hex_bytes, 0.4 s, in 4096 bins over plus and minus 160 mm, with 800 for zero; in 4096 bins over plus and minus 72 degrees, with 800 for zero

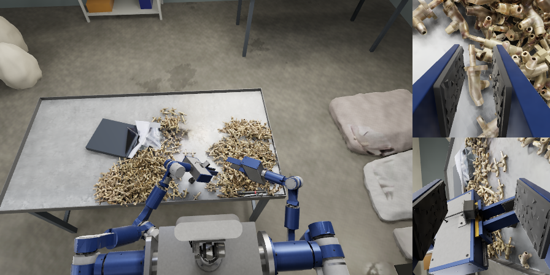R 123 1107 559, -77 38 51, 37 92 -11, 51. L 40 1223 563, 68 70 21, 53 -28 -80, 19. Camera 1286, 0 84 54, 100 0 0

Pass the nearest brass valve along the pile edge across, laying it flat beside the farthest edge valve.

8008008008008008006AE85C7D49168457A57B0D1A
